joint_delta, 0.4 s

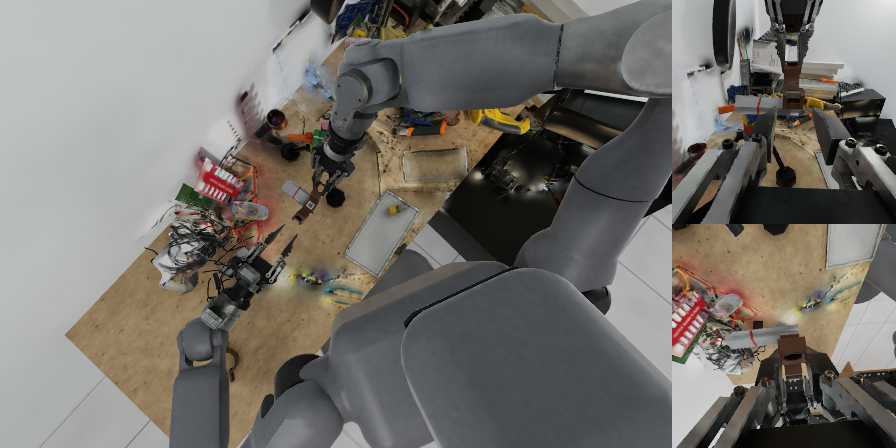R joints -105 -71 72 102 -101 4 52, 341 61 330, -26 43 -86, -87 -50 1, 24. L joints -56 34 122 -124 -53 -25 46, 281 165 305, 49 -87 0, -87 -49 -1, 35. Camera 172 95 1094, 11 -5 -99, -39 -92 0

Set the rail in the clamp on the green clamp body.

R507527489539519523445476 L527509480510467507534501
